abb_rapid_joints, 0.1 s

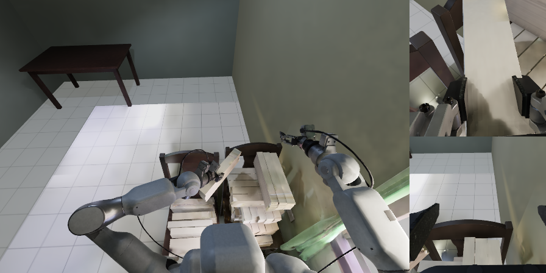R joints -36 -59 27 105 153 -35 7, 498 -350 889, 90 0 -44, 0 -100 -1, 100. L joints -76 -46 83 -122 -144 28 -29, 462 -36 631, 54 -51 -66, -67 -74 2, 37. Camera -47 55 1485, 67 -1 -74, -4 -100 -2
T_ROB_R: MoveAbsJ [-36.3,-58.6,27.4,105.1,153.4,-34.5,6.9], vmax, fine, tool0;
T_ROB_R: g_MoveTo 100.4;
T_ROB_L: MoveAbsJ [-76.3,-46.0,83.4,-122.1,-143.7,28.4,-29.2], vmax, fine, tool0;
T_ROB_L: g_MoveTo 37.0;

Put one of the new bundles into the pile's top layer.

T_ROB_L: MoveAbsJ [-77.8,-62.1,81.0,-120.8,-159.7,12.9,-46.6], vmax, fine, tool0;
T_ROB_L: g_MoveTo 0.0;
